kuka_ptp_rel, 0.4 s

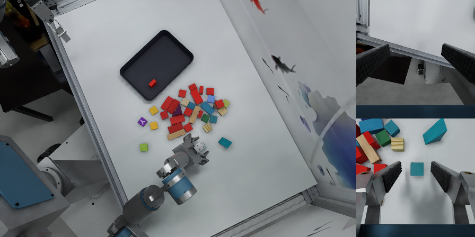R joints 117 -100 -87 -101 -15 103 4, 487 -283 54, 40 -8 -91, -20 -98 0, 57. L joints -123 -80 110 -116 -33 141 -36, 411 390 159, -1 -1 -100, -5 -100 1, 92. Camera 379 -265 1096, 11 12 -99, 70 -71 0

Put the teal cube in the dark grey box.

R: PTP_REL {A1 -1.37, A2 3.07, A3 -2.47, A4 1.43, A5 3.45, A6 -1.93, A7 3.34}
R: GRIP(54.6)
